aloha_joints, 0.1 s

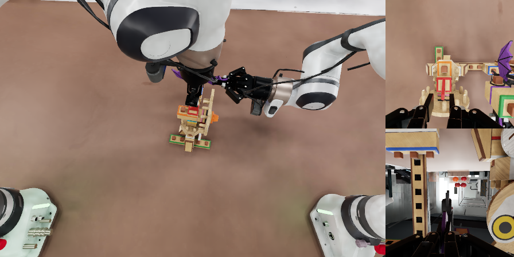R joints 30 17 -6 -144 125 100 15, 406 -93 210, 17 99 -1, -99 17 -3, 6. L joints -45 11 -20 -103 4 113 -147, 290 -16 293, 0 0 -100, 99 -15 0, 27. Camera 5 1 790, 37 -2 -93, 2 -100 3
[-0.783, 0.200, -0.344, -1.792, 0.071, 1.980, -2.566, 0.30, 0.532, 0.296, -0.098, -2.513, 2.181, 1.750, 0.270, 0.06]

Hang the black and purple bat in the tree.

[-0.783, 0.200, -0.344, -1.792, 0.071, 1.980, -2.566, 0.30, 0.533, 0.284, -0.091, -2.537, 2.188, 1.745, 0.257, 0.00]
